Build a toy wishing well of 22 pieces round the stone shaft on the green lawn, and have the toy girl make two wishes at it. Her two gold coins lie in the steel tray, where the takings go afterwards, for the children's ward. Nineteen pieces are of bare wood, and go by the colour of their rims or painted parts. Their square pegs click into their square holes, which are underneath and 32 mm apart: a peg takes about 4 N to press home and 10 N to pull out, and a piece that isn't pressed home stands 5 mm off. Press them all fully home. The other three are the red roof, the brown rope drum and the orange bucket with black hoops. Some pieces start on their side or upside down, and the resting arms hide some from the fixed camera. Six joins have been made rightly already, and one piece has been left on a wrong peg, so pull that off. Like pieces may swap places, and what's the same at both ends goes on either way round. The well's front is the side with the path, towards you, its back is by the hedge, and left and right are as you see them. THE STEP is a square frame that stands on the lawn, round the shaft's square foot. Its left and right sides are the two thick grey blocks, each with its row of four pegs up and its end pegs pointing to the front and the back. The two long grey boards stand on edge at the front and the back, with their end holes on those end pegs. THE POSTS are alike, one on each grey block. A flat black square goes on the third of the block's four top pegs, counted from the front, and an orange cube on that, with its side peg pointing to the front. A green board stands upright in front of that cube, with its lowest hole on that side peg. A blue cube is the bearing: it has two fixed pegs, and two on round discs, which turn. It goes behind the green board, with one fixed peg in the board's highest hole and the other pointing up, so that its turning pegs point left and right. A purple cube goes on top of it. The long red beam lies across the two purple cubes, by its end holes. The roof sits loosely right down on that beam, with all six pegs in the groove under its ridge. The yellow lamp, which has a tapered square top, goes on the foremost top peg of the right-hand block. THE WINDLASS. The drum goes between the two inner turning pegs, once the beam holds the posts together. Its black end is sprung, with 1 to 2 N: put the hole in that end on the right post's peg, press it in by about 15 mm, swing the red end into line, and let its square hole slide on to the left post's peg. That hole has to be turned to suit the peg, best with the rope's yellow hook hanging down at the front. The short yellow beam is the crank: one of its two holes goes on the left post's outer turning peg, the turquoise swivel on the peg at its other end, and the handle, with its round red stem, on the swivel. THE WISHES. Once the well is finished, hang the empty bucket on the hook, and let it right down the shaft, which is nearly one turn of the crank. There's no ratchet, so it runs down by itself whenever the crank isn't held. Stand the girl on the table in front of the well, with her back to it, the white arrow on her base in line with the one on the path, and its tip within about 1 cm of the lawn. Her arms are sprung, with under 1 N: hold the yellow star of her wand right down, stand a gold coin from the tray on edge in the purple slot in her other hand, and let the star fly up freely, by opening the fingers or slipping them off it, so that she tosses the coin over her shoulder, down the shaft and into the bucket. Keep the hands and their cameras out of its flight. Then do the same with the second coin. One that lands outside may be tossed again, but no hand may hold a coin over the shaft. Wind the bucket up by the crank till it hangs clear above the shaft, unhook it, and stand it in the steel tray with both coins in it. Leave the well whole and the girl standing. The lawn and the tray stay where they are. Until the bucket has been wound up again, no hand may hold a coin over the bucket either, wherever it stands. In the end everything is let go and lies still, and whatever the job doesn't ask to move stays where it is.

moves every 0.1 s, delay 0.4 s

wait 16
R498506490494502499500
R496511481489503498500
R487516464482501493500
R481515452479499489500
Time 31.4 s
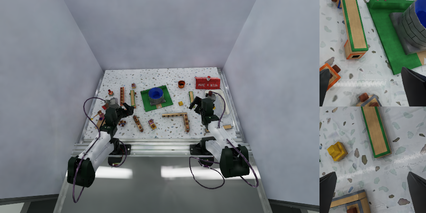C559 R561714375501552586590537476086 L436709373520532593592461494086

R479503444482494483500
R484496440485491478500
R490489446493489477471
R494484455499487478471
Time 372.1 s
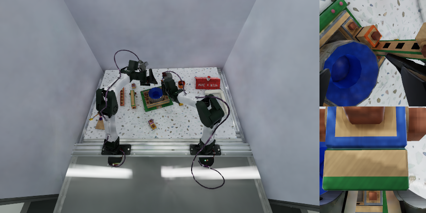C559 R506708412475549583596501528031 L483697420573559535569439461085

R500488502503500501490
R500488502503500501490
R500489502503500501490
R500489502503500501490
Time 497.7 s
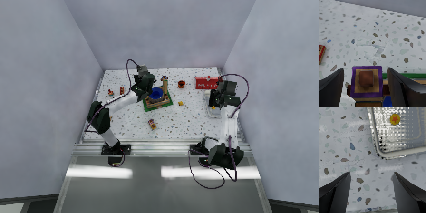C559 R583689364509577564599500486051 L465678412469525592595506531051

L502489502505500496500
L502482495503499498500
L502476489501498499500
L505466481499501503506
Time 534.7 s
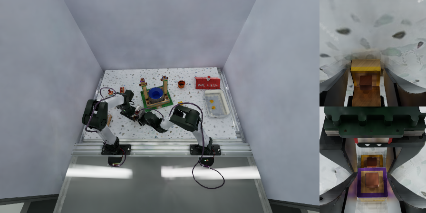C559 R449728362418526551552497585031 L444736365504600497552501585041

R501502499 L503494504494502486500
R501502500 L501495506496502490500
R501502500 L500495506499502495500
R501502500 L500496507
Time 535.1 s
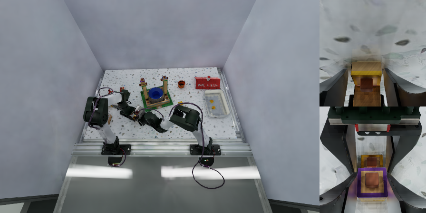C559 R449728362418526551552497585031 L444736365520597487552501586041

R501502499 L500496505
R501502499 L499496503
R501502500 L499496503
R501502500 L499496503
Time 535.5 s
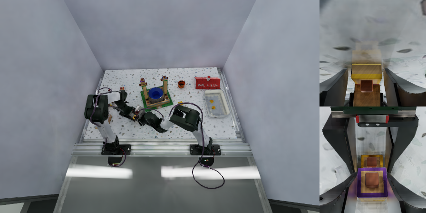C559 R449728362418526551552497585031 L444737365530593481551501586041

R501502500 L499496503
R501502499 L499496503
R501502500 L499496503
R501502499 L499496503
R501502499 L500496503
R501502499 L500496503
R501502500 L500496503
R501502500 L500496503
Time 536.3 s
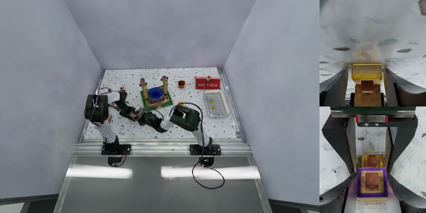C559 R449728362418526551552497585031 L444737365530593481552500585041

R501502500 L500496503
R501502500 L500496503
R501502499 L501496503
R501502499 L501497502
R501502499 L501497501
R501502500 L501498500
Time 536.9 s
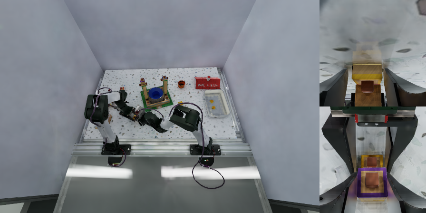C559 R449728362418526551552497585031 L444737365530594481553500585041

L501498500
L501498500
R501502499 L501498500
R501502499 L501498500
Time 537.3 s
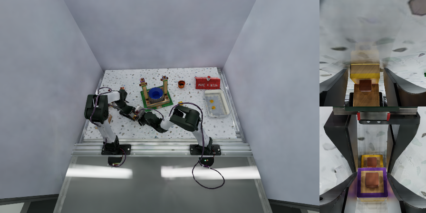C559 R449728361418526551552497585031 L444736366529594482553500585041

R501502499 L501498500
L501498500
L501498500
L501498500
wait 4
L500500500499499500460
L500500500499499500460
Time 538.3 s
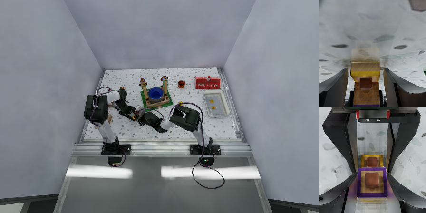C559 R449728361418526551552497585031 L444736366529594482553499585041

L500500500499499500469
L501500500499499500469
L501500500499499500469
hold
hold
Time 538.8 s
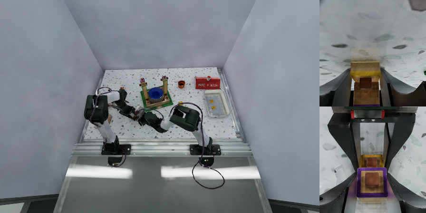C559 R449728361418526551552497585031 L444736366529594482553500585031

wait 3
L493511500500500505490
R501502499 L485522500500501509490
R492468503504500510490 L478529501500501514490
R484433507508500520490 L471535502501502517490
R481404509512500529490 L467539503502503520490
R478376510516500538490 L463542503502503522490
R478352510519500546490 L461543503502503523490
R479329510523500553490 L459545504503503525490
R480315509524500557490 L459545504503503525490
R482302508526500562490 L459545504503503524490
R481309508525500559490 L459545504503503524490
R484334507522500552490 L461545503503504524490
R497458501505500512490 L470537501502503518490
R505569497490500477490 L479529499501502513490
R509594495486500469490 L487520497500502508490
R510585494488499472490 L495512496499501503490
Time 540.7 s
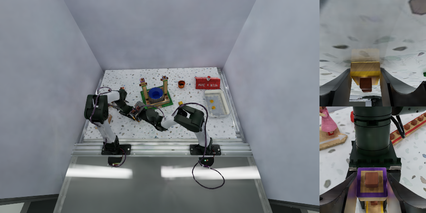C559 R445701364415496553553501585031 L443736366529594482552500585031

R504543497494500486490 L495513496499501504490
R496506501 L494513497499501504490
R489484504502500507490 L494513497499501504490
R487479505503500509490 L494513498499501504490
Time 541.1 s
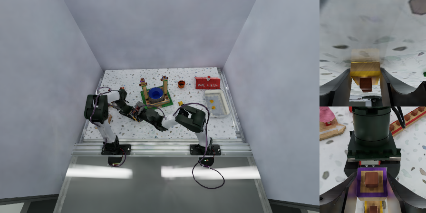C559 R448714362416515552552498585031 L443736366529594482552500585031

R487479505503500509490 L494513497499501504490
R487479505503500509490 L494513497499501504490
R487479505503500509490 L494513497499501504490
R487479505503500509490 L494513497499501504490
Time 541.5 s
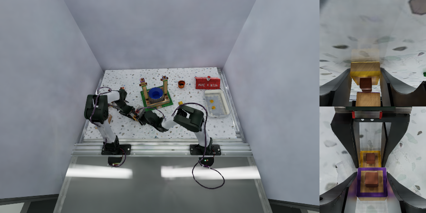C559 R452725361419529551552496585031 L443736366529594482552500585031

R487479505503500509490 L494513497499501504490
R488480505503500509490 L494513498499501504490
R488480504503500508490 L494513498499501504490
R491482503502500508490 L494513498499501504490
R492483502502500507490 L494513498499501504490
R493484502502500506490 L494513497499501504490
R493485502502500506490 L494513498499501504490
R493486502502500506490 L494513498499501504490
R493486502502500506490 L494513498499501504490
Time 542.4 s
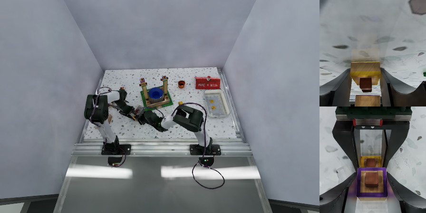C559 R450724361418527551552496585031 L443736366529594482552500585031

R494486502502500506490 L494513498499501504490
R494486502502500506490 L494513498499501504490
R494486502502500505490 L494513498499501504490
R494486502502500505490 L495513498499501504490
R494487502501500505490 L495513497499501504490
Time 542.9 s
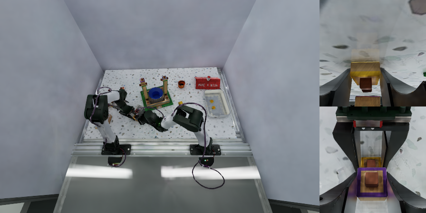C559 R450723361418527551552496585031 L443736366529594482552500585031

R494486502501500505490 L494513497499501504490
R494486502501500505490 L494513498499501504490
R494486502502500505490 L494513498499501504490
R506494498499501499490 L496509498500501503490
R519502495497502493490 L497505499500500502490
R530484506496506492490 L498503500500500501490
R539461517497510495490 L499501500
R547441533498516498490 L500501500500500500521
R553430546500520501490 L500501500500500500521
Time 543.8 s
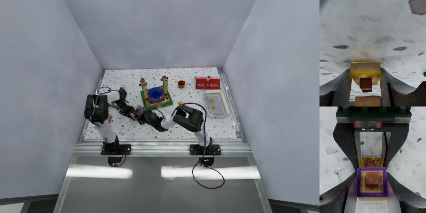C559 R450724361419528551552496585031 L443736366529594482552500585031

R558435548500522501490 L499501500500500500520
R559438547500523501490
R561439545500523502490 L501487499499501499500
R562438543500523502490 L501474499498502499500
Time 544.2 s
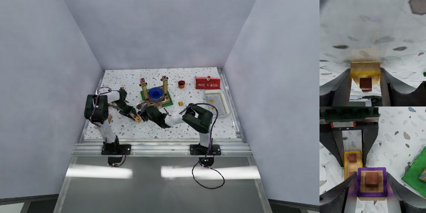C559 R460714367425533557559495580031 L443736366528594482552501585040

R561436545500523503490 L500459499496502499500
R558434545500522503490 L498449498496502498500
R548433552501521504490 L498437497497503496534
R540434557502520504490 L498428497499504494534
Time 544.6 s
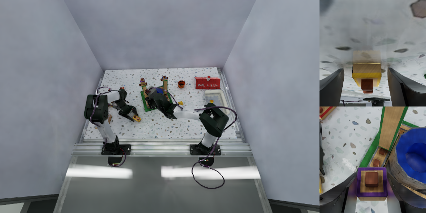C559 R478697383440532574576494564031 L442735366527595482552502585051

R529441562504517506490 L501418506507506491524
R520457567504515506490 L505411514515508487500
R513492552502511504490 L512407524526512483500
R508513537502508503490 L516406531534516480500
